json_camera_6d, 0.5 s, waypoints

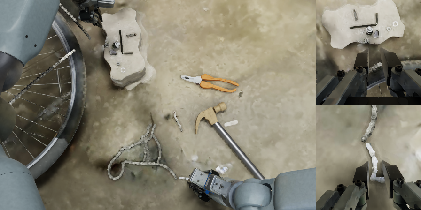R 101 234 1233, -45 0 89, 42 -88 21, 20. L -158 -227 1081, 20 27 94, 3 96 -28, 16. Camera 1264, 0 -23 -97
{"right": {"position": [0.101, 0.234, 1.233], "rotation": [-0.784, -0.472, -0.402, 0.423, -0.881, 0.211], "gripper": 0.020}, "left": {"position": [-0.158, -0.227, 1.081], "rotation": [0.979, -0.085, -0.184, 0.030, 0.959, -0.282], "gripper": 0.016}}

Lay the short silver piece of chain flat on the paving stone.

{"right": {"position": [0.101, 0.234, 1.233], "rotation": [-0.781, -0.478, -0.401, 0.430, -0.878, 0.210], "gripper": 0.000}, "left": {"position": [-0.158, -0.228, 1.079], "rotation": [0.979, -0.084, -0.184, 0.029, 0.959, -0.281], "gripper": 0.016}}
